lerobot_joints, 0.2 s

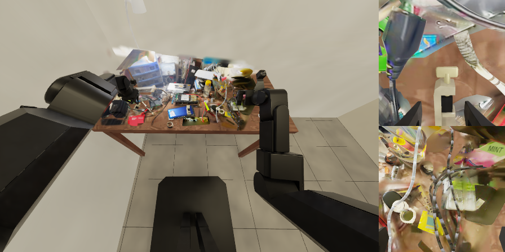R joints -16 10 -4 -101 -10 2 73, 610 -267 182, 70 0 -71, 1 -100 0, 99. L joints 64 -18 -43 0 39 -25 -60, 704 386 47, 5 0 -100, -14 -99 0, 38. Torso joints 46. Base. Camera 216 27 577, 50 0 -87, 0 -100 0
{"right_j1.pos": -15.8, "right_j2.pos": 9.6, "right_j3.pos": -3.8, "right_j4.pos": -101.3, "right_j5.pos": -10.1, "right_j6.pos": 2.2, "right_j7.pos": 72.8, "right_grip.pos": 99, "left_j1.pos": 64.1, "left_j2.pos": -18.2, "left_j3.pos": -42.7, "left_j4.pos": 0.3, "left_j5.pos": 38.7, "left_j6.pos": -24.9, "left_j7.pos": -59.9, "left_grip.pos": 38, "t1.pos": 46.0, "forward.pos": 0.0, "left.pos": 0.0, "turn_left.pos": 0.0}

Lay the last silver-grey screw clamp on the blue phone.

{"right_j1.pos": -15.8, "right_j2.pos": 9.6, "right_j3.pos": -3.8, "right_j4.pos": -101.5, "right_j5.pos": -10.2, "right_j6.pos": 2.2, "right_j7.pos": 73.4, "right_grip.pos": 99, "left_j1.pos": 64.1, "left_j2.pos": -18.1, "left_j3.pos": -42.7, "left_j4.pos": 0.3, "left_j5.pos": 38.7, "left_j6.pos": -24.9, "left_j7.pos": -59.9, "left_grip.pos": 37, "t1.pos": 47.4, "forward.pos": 0.0, "left.pos": 0.0, "turn_left.pos": 0.0}
